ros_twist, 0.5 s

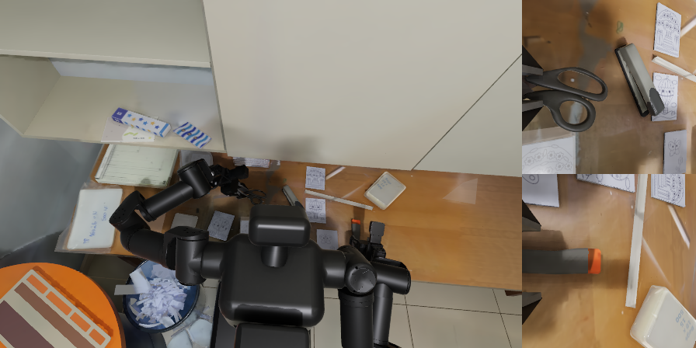R 204 -379 73, 62 -4 -78, -7 -100 0, 58. L 363 125 115, 3 -59 -81, -100 -5 0, 25. Camera -176 37 1209, 51 2 -86, 7 -100 2

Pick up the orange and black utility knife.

right_twist: {linear: {x: 0.018, y: -0.001, z: -0.041}, angular: {x: 0.00, y: 0.00, z: -0.02}}
right_gripper: {position: 0.058}
left_twist: {linear: {x: 0.008, y: 0.051, z: -0.002}, angular: {x: 0.00, y: 0.00, z: 0.17}}
left_gripper: {position: 0.000}
